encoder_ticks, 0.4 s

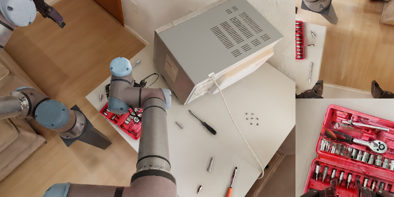R joints 135 -69 104 -125 -90 289, 311 194 69, 0 0 -100, -90 -45 0, 36. L joints 110 -120 107 -87 -91 8, 249 533 374, 18 4 -98, -22 97 0, 88. Camera 160 -116 928, 24 26 -93, 74 -67 0
3585,1265,3232,628,1021,5339,36,3303,681,3268,1060,1012,2138,88

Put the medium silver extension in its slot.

3390,1100,3446,576,1019,4791,36,3303,681,3268,1060,1012,2138,87
